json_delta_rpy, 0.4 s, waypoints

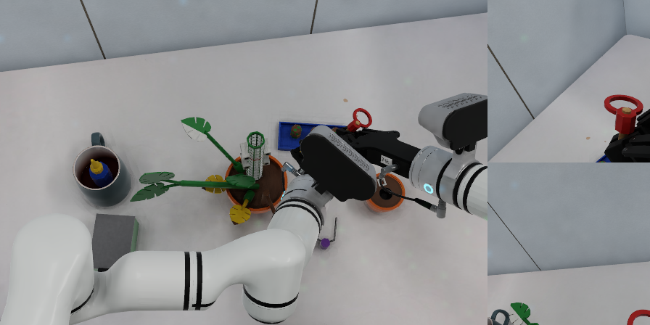R 430 -156 228, 63 52 -58, 33 -85 -41, 5. L 425 -136 189, 67 -36 -65, -65 -70 -28, 22. Camera 102 23 1030, 35 -4 -94, -11 -99 0

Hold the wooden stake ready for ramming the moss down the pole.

{"right": {"position": {"x": 0.0, "y": 0.2, "z": 0.2}, "grip": 0.00}, "left": {"position": {"x": 5.5, "y": -2.1, "z": -1.8}, "rotation": {"roll": 0.4, "pitch": 0.2, "yaw": -0.1}, "grip": 0.00}}
